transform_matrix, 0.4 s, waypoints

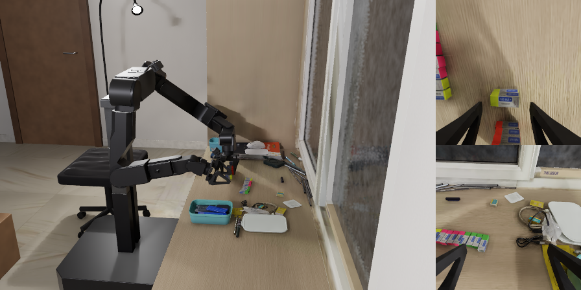R 446 -236 105, 94 -1 -34, 0 -100 3, 99. L 433 -26 34, 6 -18 -98, -98 16 -9, 57. Camera 545 -1772 813, -9 94 -34, 100 9 0
right matrix: 0.338 0.002 0.941 0.446 0.032 -0.999 -0.009 -0.236 0.940 0.033 -0.338 0.105; gripper: 0.099
left matrix: -0.169 -0.984 0.061 0.433 -0.972 0.156 -0.179 -0.026 0.166 -0.089 -0.982 0.034; gripper: 0.057

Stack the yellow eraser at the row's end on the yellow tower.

left matrix: -0.122 -0.989 0.082 0.493 -0.978 0.105 -0.181 -0.033 0.171 -0.103 -0.980 0.053; gripper: 0.051
